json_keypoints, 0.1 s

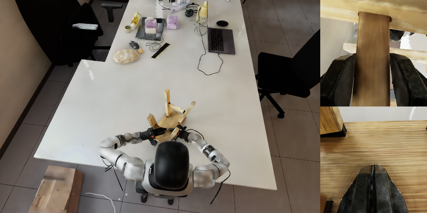R 311 -9 34, 43 82 -38, 89 -46 1, 0. L 260 26 132, 33 -94 12, 11 -9 -99, 27. Camera -146 40 1057, 52 3 -86, 9 -100 3
{"right": {"points": [259.2, -107.1, 79.9, 302.1, -4.5, 33.7, 319.8, -13.8, 33.9]}, "left": {"points": [220.5, 138.0, 118.4, 262.4, 23.6, 109.3, 257.4, 27.6, 155.7]}}

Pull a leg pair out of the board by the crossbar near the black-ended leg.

{"right": {"points": [252.6, -116.9, 65.7, 294.6, -19.1, 9.3, 312.0, -28.9, 8.9]}, "left": {"points": [218.3, 140.2, 137.5, 260.2, 27.4, 143.2, 257.5, 29.2, 163.0]}}
